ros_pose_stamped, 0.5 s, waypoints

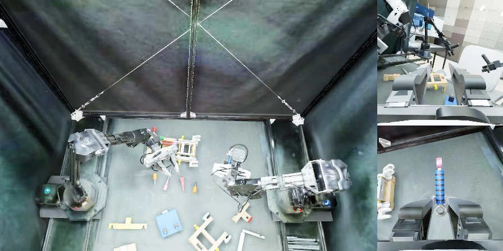R 135 -182 147, 69 -11 -71, -22 -97 -6, 13. L 68 63 222, -81 -57 13, -54 82 22, 30. Camera -215 28 1236, 44 -2 -90, 1 -100 3
right_pose: {position: {x: 0.1354, y: -0.1818, z: 0.1474}, orientation: {x: 0.918, y: -0.112, z: 0.380, w: 0.013}}
right_gripper: {position: 0.0131}
left_pose: {position: {x: 0.0681, y: 0.0633, z: 0.2221}, orientation: {x: 0.266, y: -0.605, z: 0.145, w: 0.736}}
left_gripper: {position: 0.0299}

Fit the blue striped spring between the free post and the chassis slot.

right_pose: {position: {x: 0.1414, y: -0.0853, z: 0.2084}, orientation: {x: 0.798, y: -0.057, z: 0.593, w: -0.092}}
right_gripper: {position: 0.0000}
left_gripper: {position: 0.0307}
